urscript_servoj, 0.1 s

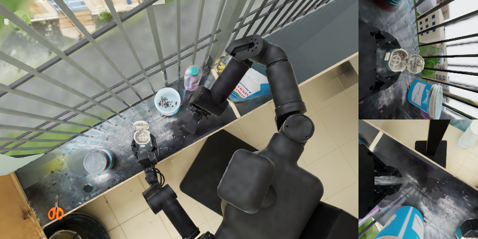R joints 99 -133 -63 -125 -38 64 19, 290 -187 13, 0 0 -100, 100 9 0, 22. L joints 4 19 -19 -97 4 19 -21, 463 70 14, 66 -56 -50, -65 -76 0, 76. Camera 286 9 1407, 5 -8 -100, -85 -53 0
servoj([1.7347, -2.3161, -1.1076, -2.1781, -0.6582, 1.1172, 0.3365]) # right
rq_move(200) # right
servoj([0.0705, 0.3283, -0.3269, -1.6941, 0.0650, 0.3277, -0.3732]) # left
rq_move(67) # left

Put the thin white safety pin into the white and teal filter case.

servoj([1.7341, -2.3178, -1.1067, -2.1787, -0.6571, 1.1186, 0.3369]) # right
rq_move(202) # right
rq_move(94) # left
